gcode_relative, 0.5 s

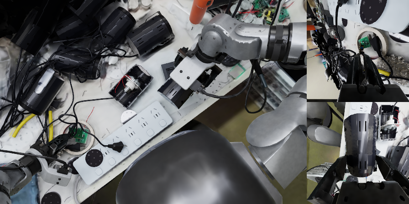R 198 -150 107, -9 32 -94, 96 27 0, 68. L 239 193 49, 20 -71 -67, -20 64 -74, 7. Camera 101 14 761, 14 -9 -99, -53 -85 0

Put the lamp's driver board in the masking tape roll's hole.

T1 G91 G1 X0.0 Y0.0 Z0.0 A0.0 B0.0 C0.0 S27.3
T2 G91 G1 X-0.1 Y0.4 Z0.4 A0.0 B0.4 C0.2 S23.9
